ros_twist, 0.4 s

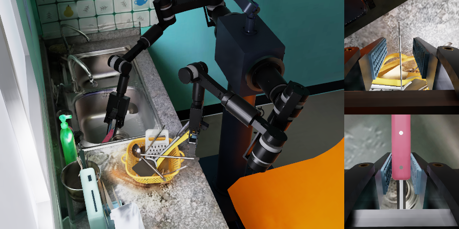R 617 -119 -80, 32 20 -93, 78 -60 14, 22. L 337 297 144, 11 18 -98, 45 87 21, 36. Camera 767 1508 1439, -20 -73 -66, -96 27 0

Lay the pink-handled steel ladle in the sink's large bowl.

right_twist: {linear: {x: 0.015, y: -0.001, z: -0.109}, angular: {x: 0.01, y: -0.01, z: -0.03}}
right_gripper: {position: 0.000}
left_twist: {linear: {x: 0.000, y: 0.000, z: 0.000}, angular: {x: 0.00, y: 0.00, z: 0.00}}
left_gripper: {position: 0.035}
